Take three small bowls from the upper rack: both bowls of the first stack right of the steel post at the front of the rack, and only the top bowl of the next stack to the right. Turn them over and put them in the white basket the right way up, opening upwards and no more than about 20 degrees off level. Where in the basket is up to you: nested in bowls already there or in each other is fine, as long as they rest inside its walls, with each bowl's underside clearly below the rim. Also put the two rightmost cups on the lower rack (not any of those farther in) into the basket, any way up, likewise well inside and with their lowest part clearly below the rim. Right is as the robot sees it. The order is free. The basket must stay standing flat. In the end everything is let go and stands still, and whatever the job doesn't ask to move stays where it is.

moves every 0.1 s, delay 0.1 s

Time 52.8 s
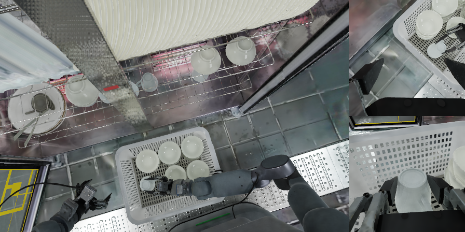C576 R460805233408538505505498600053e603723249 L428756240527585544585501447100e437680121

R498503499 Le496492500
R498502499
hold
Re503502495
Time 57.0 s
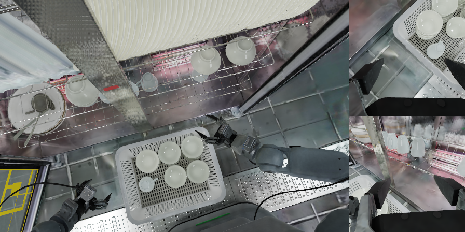C576 R524738303423534554557498582078e667676250 L428756240527585544585501447100e436678121

R516503537501508501500e500505497
R515504534500508501500
R515503534500508500500
R516502535501508500500
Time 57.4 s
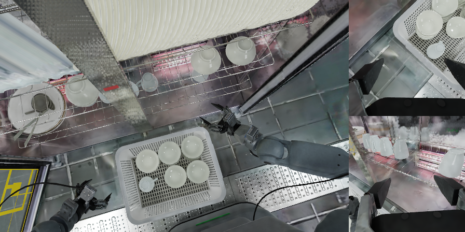C576 R531740317430533563566498575078e667677249 L428756240527585544585501447100e436678121

R515501536501508501500
R515502535500508501500
R514502535501508501500
R513501532501508501500
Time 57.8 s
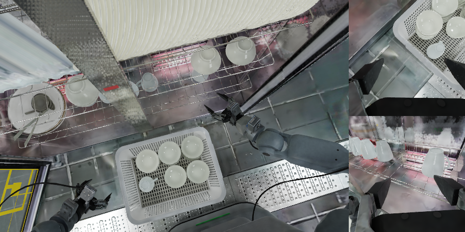C576 R537741331437533570574498567078e666678250 L428756240527585544585501447100e436678121

R513502529501508501500
R511500526501508501500
R509500523500508501500
R504499518500506501500
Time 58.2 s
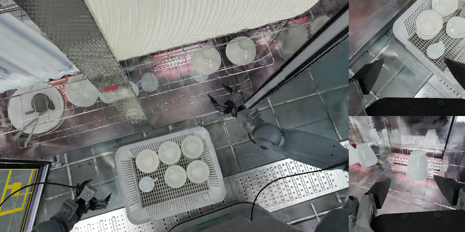C576 R542742342445532577581499559078e664681251 L428756240527585544585501447100e436678121

R501499516501505500500e493512501
R498499514501503500500e493511501
R495500512
R495500511
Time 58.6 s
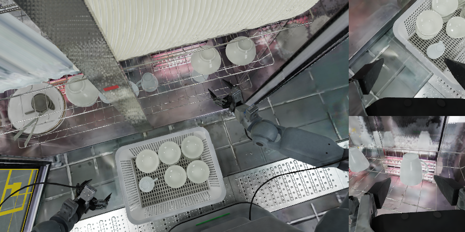C576 R542742348449531580584498554078e661685252 L428756240527585544585501447100e436678121

R493498510
R494498510
R494498509
R496498507
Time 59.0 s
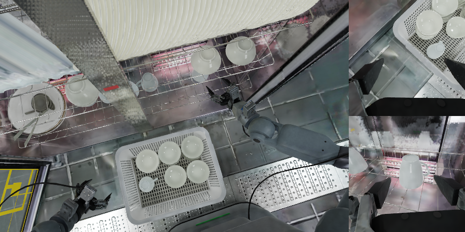C576 R540743351449531580584498554078e659687254 L428756240527585544585501447100e436678121

R496498506
R495499506
R496498506
R497498505
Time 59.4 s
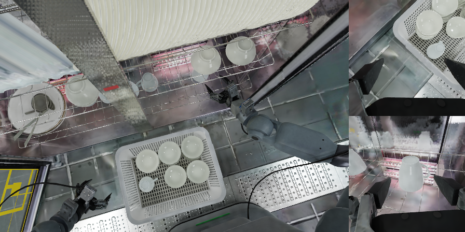C576 R539743353449531580584498554078e658688255 L428756240527585544585501447100e436678121

R497498505
R497498503
R498498502
R499498501
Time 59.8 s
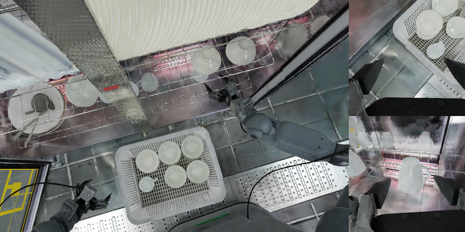C576 R539742354449531580584498554078e657688255 L428756240527585544585501447100e436678121

R499498501
R499498501
R499498501
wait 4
R496501504
R494502509
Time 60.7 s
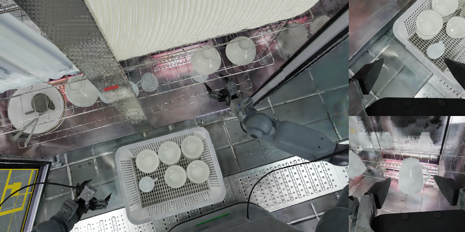C576 R538742355449531580584498554078e656688256 L428756240527585544585501447100e436678121

R489504517
R487505523
R486506525
R488506525
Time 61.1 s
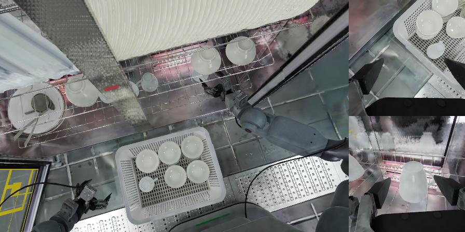C576 R533743361448531580584499554078e651691259 L428756240527585544585501447100e436678121

R491507520
R493506516
R496506511
R496505509
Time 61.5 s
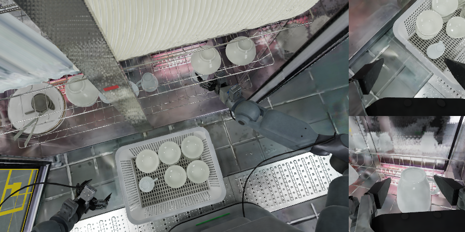C576 R529745368449531580584499554078e645694263 L428756240527585544585501447100e436678121

R498505505
R498503504
R500502502500500500460
R499501501500500500460
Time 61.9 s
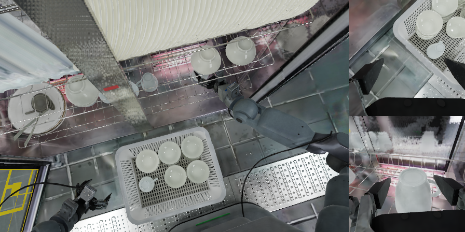C576 R528747370449531580584499554073e643695264 L428756240527585544585501447100e436678121

R500501500500500500460
R500501500500500500460
R500501500500500499460
R500502500500500499460
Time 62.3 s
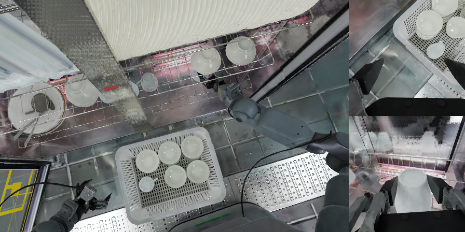C576 R527747371449531580584499554052e643695264 L428756240527585544585501447100e436678121

R502498497
R505496493501500501490
R510488485502500502490e516498488
R515483480503500502490
